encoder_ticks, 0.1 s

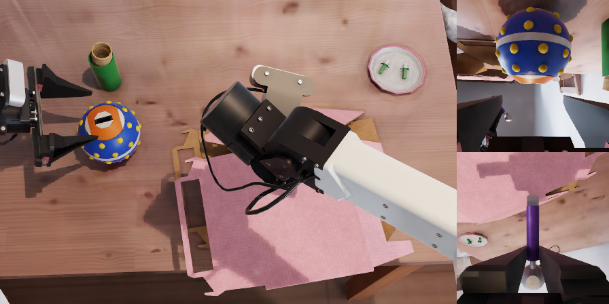R joints 50 102 89 -55 29 61, 323 -40 193, 58 -4 -81, 25 96 13, 16. L joints 13 119 84 -64 67 101, 389 233 123, 15 -91 -38, 98 17 -3, 80. Camera -2 29 885, 39 -2 -92, -4 -100 0
2619,3213,3055,1426,2381,2744,16,2197,3408,3000,1319,2814,3195,80

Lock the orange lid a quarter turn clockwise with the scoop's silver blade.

2582,3160,3026,1398,2312,2748,0,2215,3410,3031,1244,2810,3246,78
